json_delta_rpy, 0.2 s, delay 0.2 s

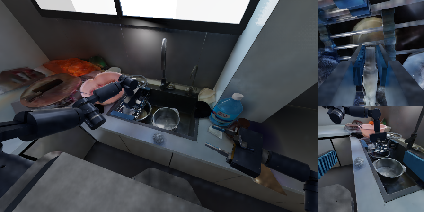R 407 -134 214, 28 93 -22, 96 -29 0, 92. L 650 380 -59, 11 -10 -99, -98 16 -12, 15. Base. Head 17 50. Camera 149 24 661, 61 20 -77, 30 -95 -1

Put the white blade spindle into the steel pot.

{"right": {"grip": 0.99}, "left": {"position": {"x": -0.4, "y": -4.4, "z": 14.3}, "grip": 0.00}}
